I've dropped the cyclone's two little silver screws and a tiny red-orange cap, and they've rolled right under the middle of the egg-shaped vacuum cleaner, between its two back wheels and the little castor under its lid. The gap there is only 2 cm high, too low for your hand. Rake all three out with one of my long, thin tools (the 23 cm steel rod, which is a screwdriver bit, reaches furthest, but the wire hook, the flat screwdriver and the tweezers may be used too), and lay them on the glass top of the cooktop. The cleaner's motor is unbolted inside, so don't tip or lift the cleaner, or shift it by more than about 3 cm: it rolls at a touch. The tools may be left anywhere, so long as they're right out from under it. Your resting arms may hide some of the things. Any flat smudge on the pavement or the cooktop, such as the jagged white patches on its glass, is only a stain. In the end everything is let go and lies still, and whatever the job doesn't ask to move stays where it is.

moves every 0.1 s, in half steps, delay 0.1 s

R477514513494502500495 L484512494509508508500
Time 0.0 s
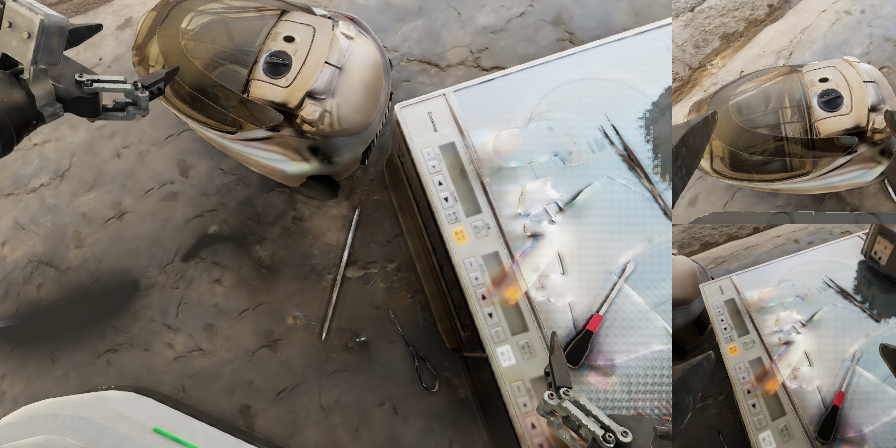C577 R552622254508556582599501489102e500574113 L441620329543557570586499448102e329585233

R454528529488502502495 L469522487520518517500
R453516531492498502500 L470528484513514515500e446408523
R453514531492500502494e544506506 L469532482511514515500e456410528
R449526532488502502495e552512512 L466530483518518519500
R448520528492498502500 L469532482513514515500
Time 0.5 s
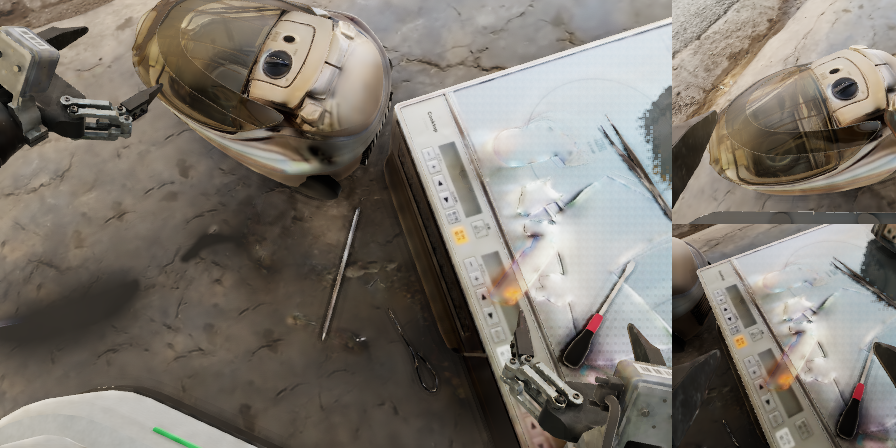C577 R544628258511564576599501486095e506577116 L436623327546550573578517439102e320569236

R450518530492498502494 L470534484513514515500
R447528531488502502495e635484526 L466532485520518517500
R450518528492498502500 L471532486513514515500
R447522525490496503494 L468534485511514515500
R447528531486502502495e631508575 L466528485518518518500
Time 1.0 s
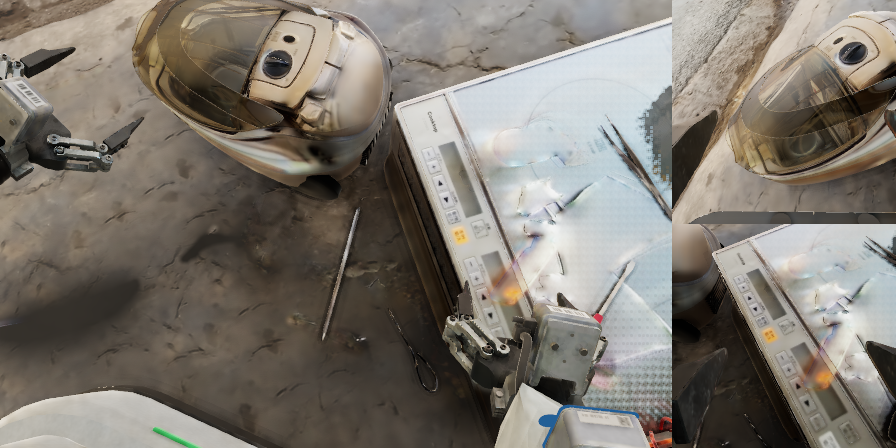C577 R533634265510570571599501484088e527578122 L429629324550546574566535433102e315555240

R454522527490498501500e608506567 L469530487513514515500
R452522527492496500494 L469532487513514515500
R448532528488502502494 L467530487520518519500
R456522526490500501500e559530583 L470532490513512515500
R458524525490498501493e546532582 L471534488513512515500
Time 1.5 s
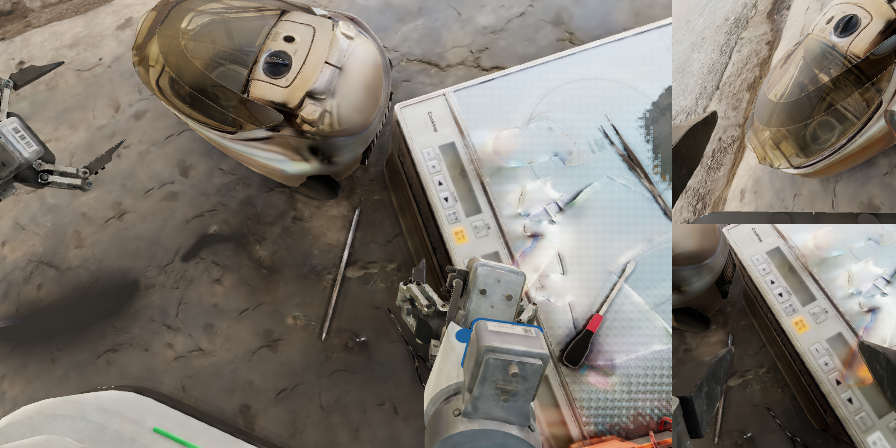C577 R522640271511577563598501482080e547584140 L422635321554541573550554432102e314546244

R454536527487500500495 L471532486520518517500
R459528523492500500500 L471532488513514515500
R456532522490500503494e509538570 L469534488513514515500
R456544520486502502494e504542582 L471532486520518517500
R464532519490500501495 L472532490515512514500
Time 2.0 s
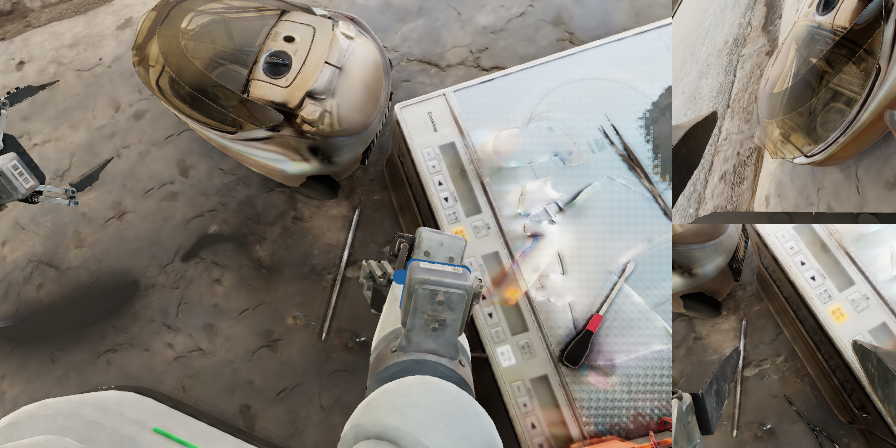C577 R512648276511583554598500480072e552593158 L417641318560538571532570436102e314545246

R465534517490500501494 L470532492515512514500
R462546514488502502495e484536559 L469532488522520518500
R456552513487502504493e487530560 L460546485525522522500
R463550509488502502495 L459548487525520522500
R467550508488502502493 L461546489524520524500
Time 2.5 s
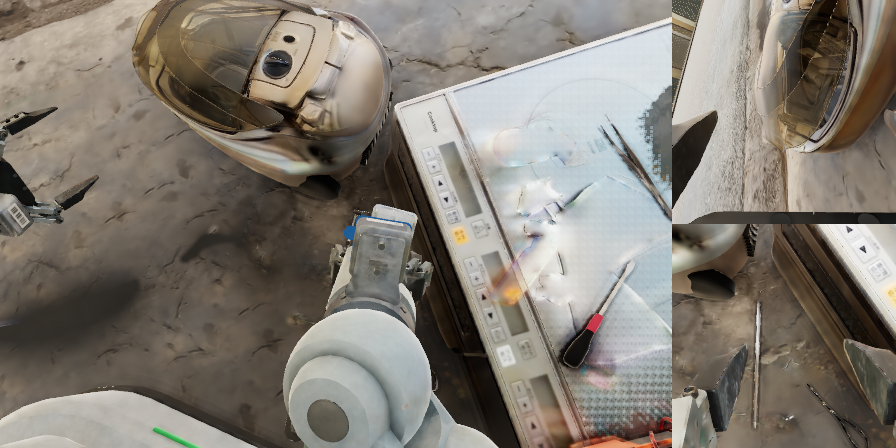C577 R503659279510589545598500479063e549602172 L410649314566534567510584447102e314547244

R467552502486502502495e494514548 L464544490524520524500
R471554500488502502493e507504550 L466542491524520524500
R476552503490500501495 L467544489523520527500
R474554495488500502494 L470540490523520527500
R474554495488502502500 L470540492523518527500
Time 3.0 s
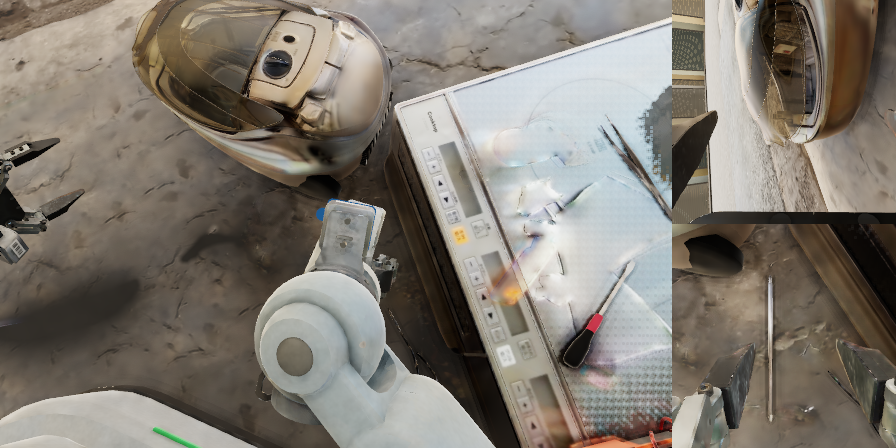C577 R494672280508593535597500477053e546606183 L403660310572536560479593470102e315552242

R475556493488502502494e505500544 L470540492523518527500
R476558491489502503495e515492550 L474540489522520525500
R486556494488500502493 L474540489522520525500
R481556491488502502495 L472542492523520527500
R477556492488502502494 L474542491523520527500
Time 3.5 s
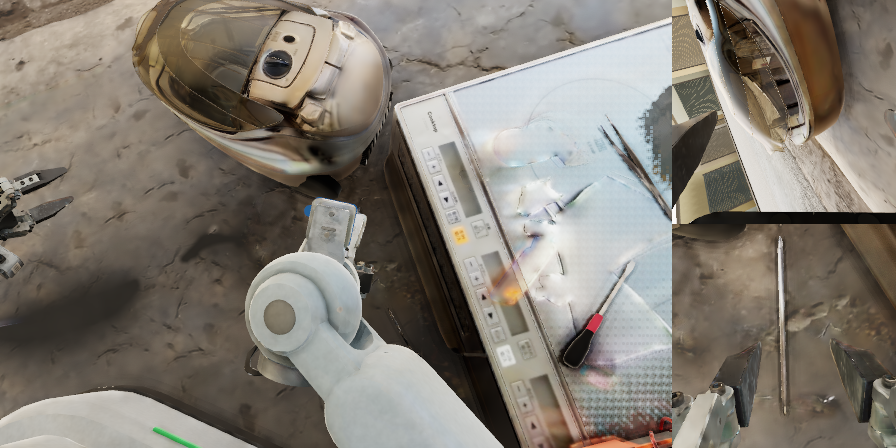C577 R489685278506596526597500475045e544608191 L397668307574540555456590493102e315555241

R478556490488502502500e501498546 L475544493523520527500
R488536493492500500500e521484548 L476544491522520525500
R502512501 L477544492522518525500
R504502501 L477544492523518527500
Re521484521 L478544490523520527500
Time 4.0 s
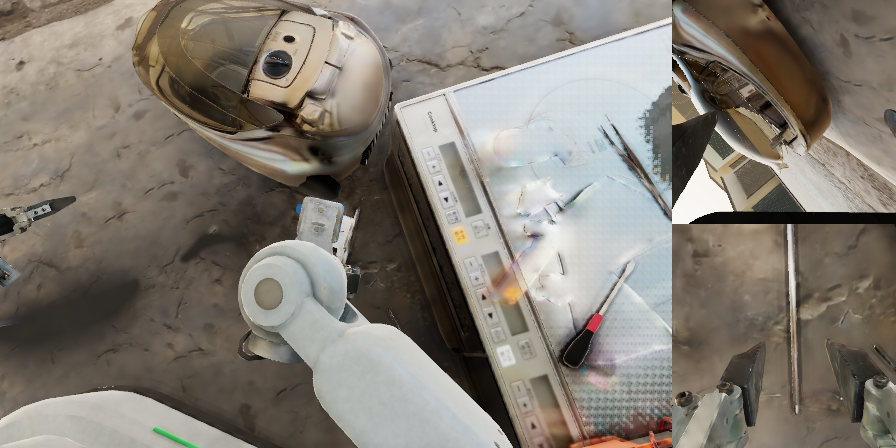C577 R485693277506598520597499475041e545607198 L392680304573547549437574524102e317560241

Re525480526 L479544492523520527500
R503498503 L479544492523520527500
L481544491522520525500
L481544491522520525500
Re522480525 L481546491523520527500
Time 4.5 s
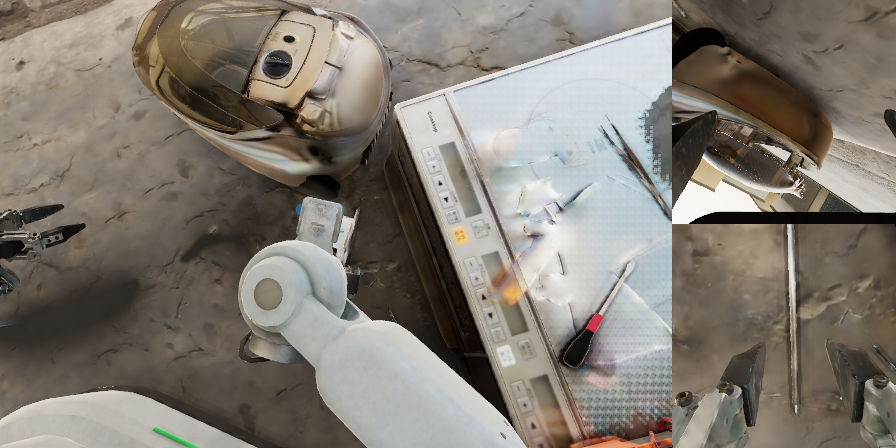C577 R485693277506598520597499475041e547605201 L388690302571553546430553548102e318564241

Re523478528 L481546493523520527500
R505500503 L483546493522520525500
L483546493522520525500e510532478
L485542492522518523500e511530474
Re516484518 L484534496518512518500
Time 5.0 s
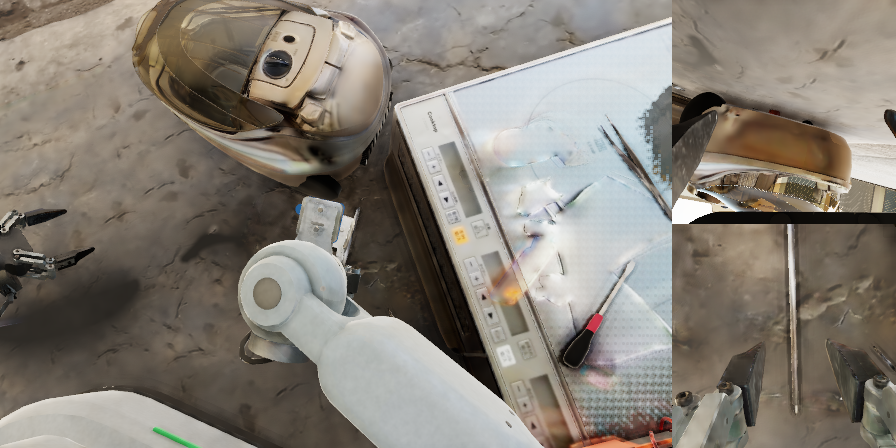C577 R485693277506598520597499475041e549603204 L384701299567560544433524570102e320570239

Re517484520 L486528496513510515500
R505500503 L494516500507506510500
L496514499507504508500
L497514497509506508500e507516475
L497514497506506506500e508518472
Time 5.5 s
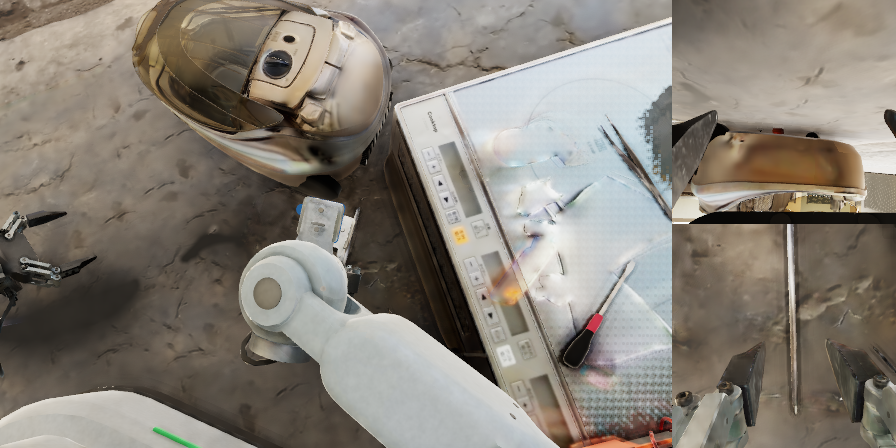C577 R486693277506598520597499475041e550602206 L382706298564563545437509577102e322573237

Re510488514 L491514498506504506500
Re511488515 L490512501506504506500
L493514498506504506500
L496512499506506506500
L498506499e504508484
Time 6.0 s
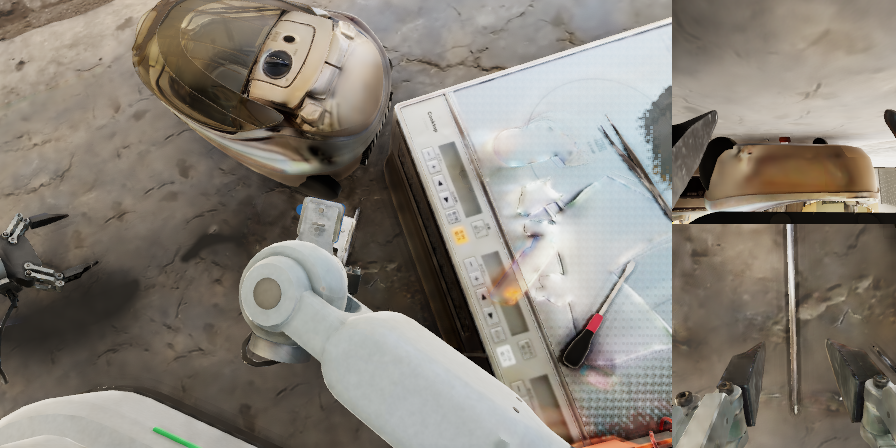C577 R486693277506598520597499475041e551600208 L381710297562564545440502580102e323576233

Le504506484
hold
hold
L501502498
hold
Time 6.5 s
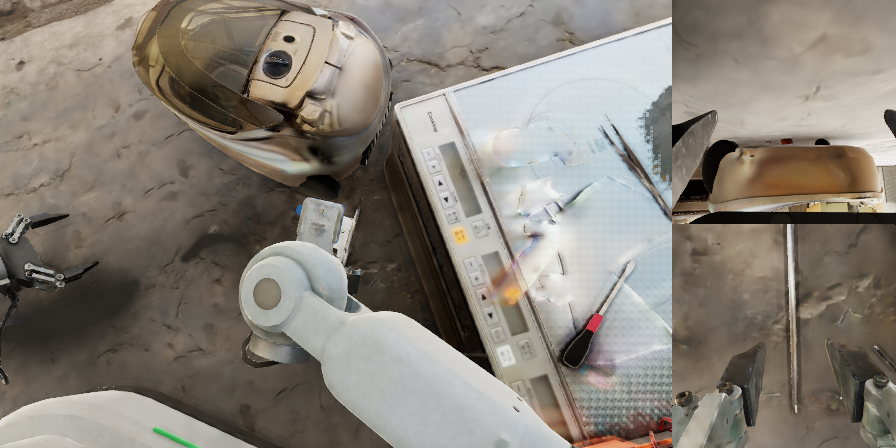C577 R486693277506598520597499475041e551600208 L380710297562564545441500581102e323577232

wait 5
R502528508500502500493 L527500486
R505556515500502500493 L555500473
R505544509500500500495 L549498477
R504548507500500500491 L551496474
R505560515500502500492 L555498475
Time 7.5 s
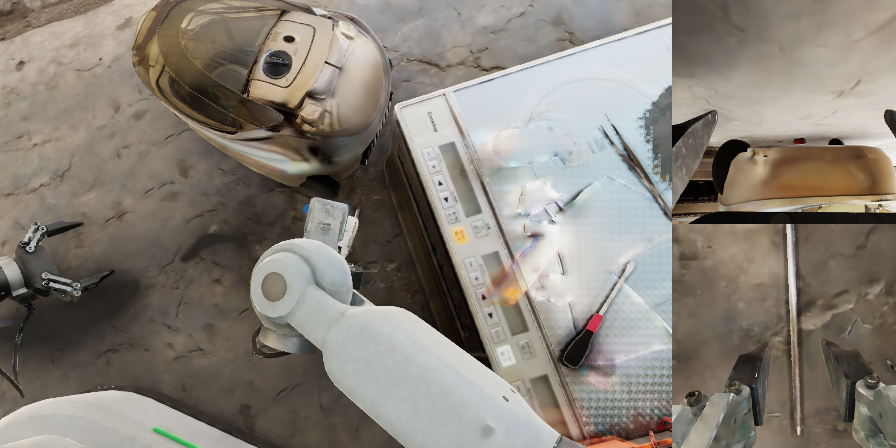C577 R486701280505598520597500474034e550602209 L388710294562564545441500581102e324578230

R506546506499502498494 L549496477
R506540506499502498494 L549496477499502498500
R501548510500500500495 L553500475
R502538506 L549496477
R504524501e486512494 L551496474
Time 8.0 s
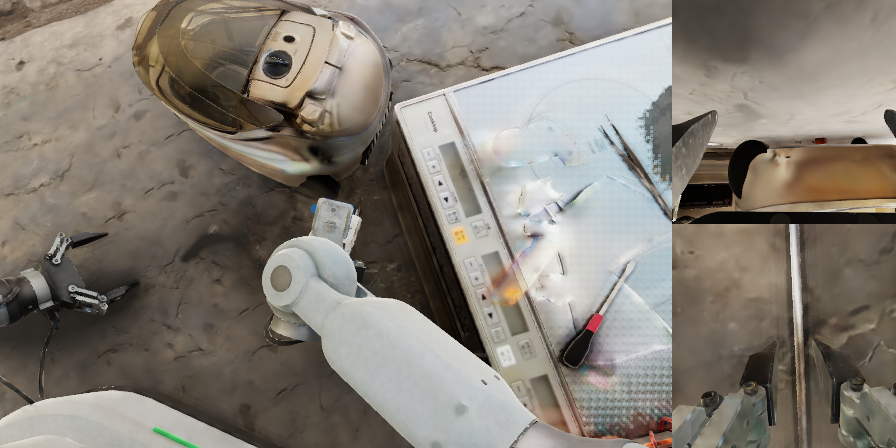C577 R487712283505598520596500473023e546604211 L400710288562564545442500581102e325580228

R499520504e486512494 L553498475500502500500
R496514501 L549496477e503506511
R500508500 L548496479e503506518
R499506502 L556496479
R499506502 L550496479
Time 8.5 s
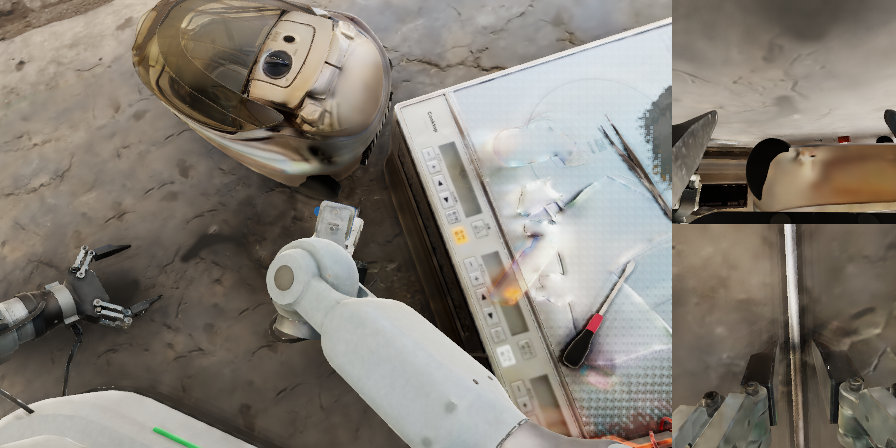C577 R488716283506598520596500473023e544605211 L410711282562565544442500582102e326581228

R496502501500500500477 L523496493
R496500501500500500477 L499498504e498498515
R496500499500500500486 L499498504e498496515
R498500499500500500495
R498500501500500500495
